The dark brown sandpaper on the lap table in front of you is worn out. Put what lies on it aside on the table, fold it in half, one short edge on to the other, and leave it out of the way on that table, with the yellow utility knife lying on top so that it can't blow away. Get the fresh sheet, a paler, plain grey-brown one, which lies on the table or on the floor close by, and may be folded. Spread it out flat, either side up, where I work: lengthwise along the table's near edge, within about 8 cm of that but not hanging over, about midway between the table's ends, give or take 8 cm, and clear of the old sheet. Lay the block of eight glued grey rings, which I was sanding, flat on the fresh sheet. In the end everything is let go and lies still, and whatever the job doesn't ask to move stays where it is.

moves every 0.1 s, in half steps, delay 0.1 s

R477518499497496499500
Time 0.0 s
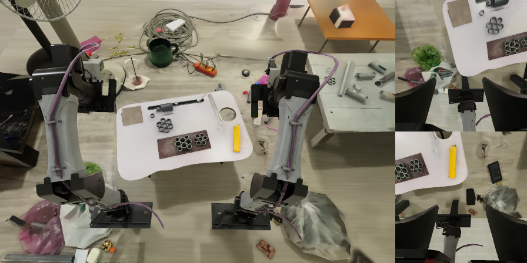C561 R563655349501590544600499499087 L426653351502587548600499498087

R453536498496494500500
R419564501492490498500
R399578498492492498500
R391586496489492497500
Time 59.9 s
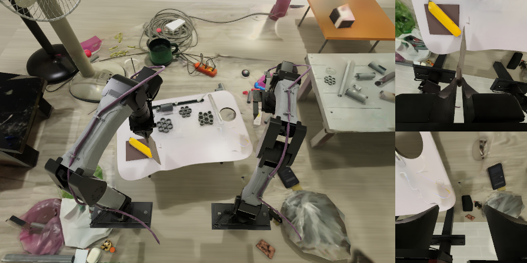C561 R577697374501597524600500495085 L461669337494597522598502519008

hold
hold
hold
hold
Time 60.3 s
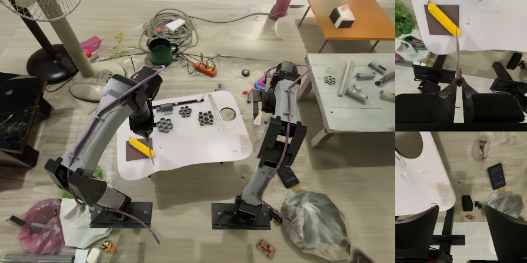C561 R577697374501597524600500495085 L461669337494597522598502519008

hold
hold
hold
hold
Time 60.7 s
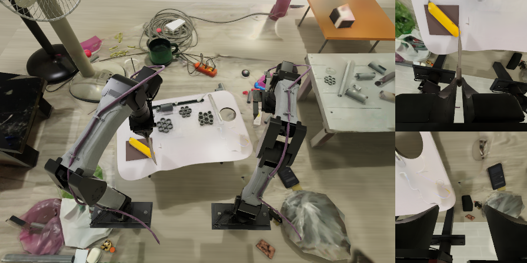C561 R577697374501597524600500495085 L461669337494597522598502519008

hold
hold
hold
hold
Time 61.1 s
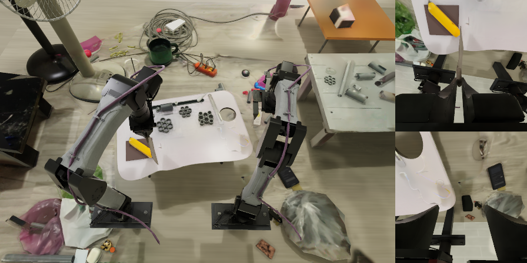C561 R577697374501597524600500495085 L461669337494597522598502519008

hold
hold
hold
hold
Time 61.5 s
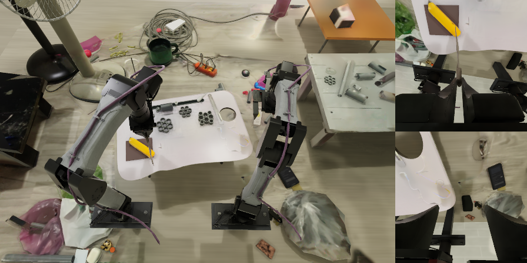C561 R577697374501597524600500495085 L461669337494597522598502519008

hold
hold
hold
hold
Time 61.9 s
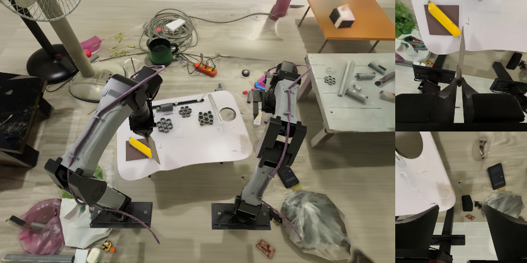C561 R577697374501597524600500495085 L461669337494597522598502519008

hold
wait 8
L515514508
L533528514
L551542518
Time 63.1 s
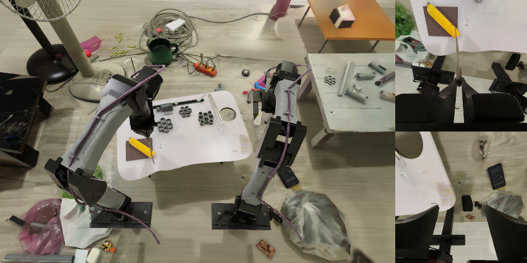C561 R577697374501597524600500495085 L465669339496596526598499518008

L557552517490498503492
L578558521487498505492
L597556527489496504492
L605558538491496500492
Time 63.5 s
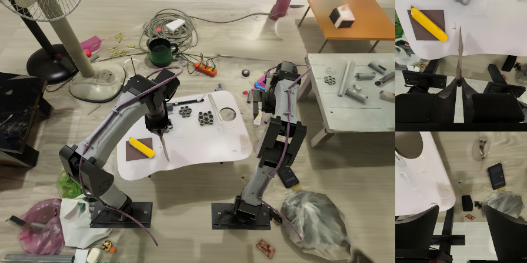C561 R577697374501597524600500495085 L477677343495597522599501516008

L601558543491494500492
L582572546487494498492
L573586547483496498492
L563596541477498496492
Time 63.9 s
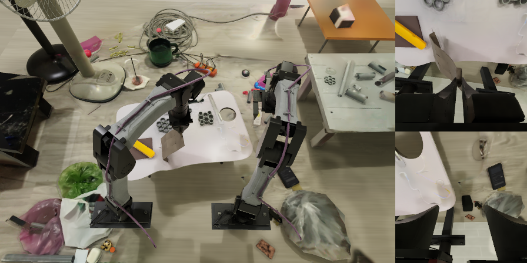C561 R577697374501597524600500495085 L493690353495598517598502518008

L561600537477498495492
L560604531478498494492
L560608527478500494492
L557610521478500494492
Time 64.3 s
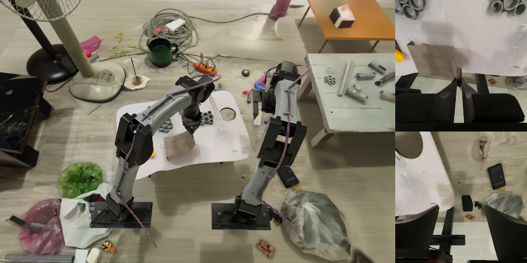C561 R577697374501597524600500495085 L503707360497600508598502518008

L558612519478500494492
L556594511482500496492
L557578505485500497492
L557558501489500497492
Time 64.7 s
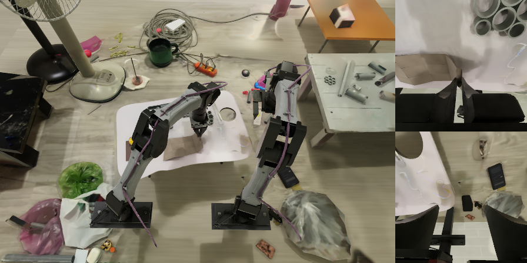C561 R577697374501597524600500495085 L512721365498600502598501518008

L556548499492500498492
L535534493493498499492
L517524489493498499492
L502514487491498500492
